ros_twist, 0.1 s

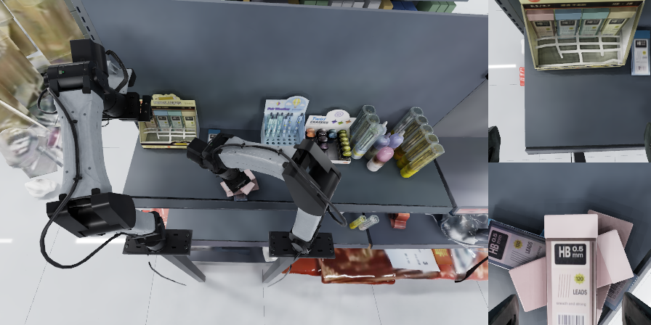R 203 -16 88, 30 -23 -92, -81 -58 -12, 70. L 275 275 300, 45 -1 -89, 1 -100 2, 98. Camera -181 -26 844, 50 -1 -87, 2 -100 3

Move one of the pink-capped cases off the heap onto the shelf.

right_twist: {linear: {x: 0.011, y: -0.006, z: -0.087}, angular: {x: -0.20, y: 0.18, z: -0.03}}
right_gripper: {position: 0.072}
left_twist: {linear: {x: 0.000, y: 0.000, z: 0.000}, angular: {x: 0.00, y: 0.00, z: 0.00}}
left_gripper: {position: 0.098}
